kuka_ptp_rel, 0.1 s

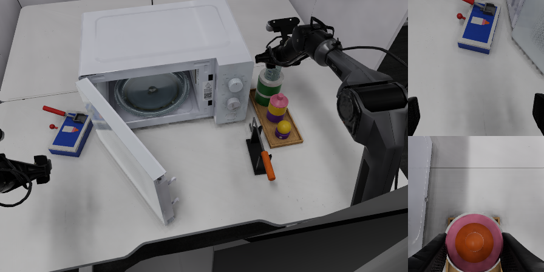R joints -2 113 -96 -1 39 0, 537 -317 174, 59 -1 -81, -2 -100 -1, 46. L joints 20 59 -39 -26 40 41, 269 349 220, 66 -4 -75, -6 -100 0, 100. Camera -142 37 796, 58 -12 -80, -19 -98 0

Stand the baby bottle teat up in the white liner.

R: PTP_REL {A1 0.00, A2 0.10, A3 0.31, A4 0.00, A5 -0.39, A6 0.03}
R: GRIP(39.0)
L: GRIP(99.8)
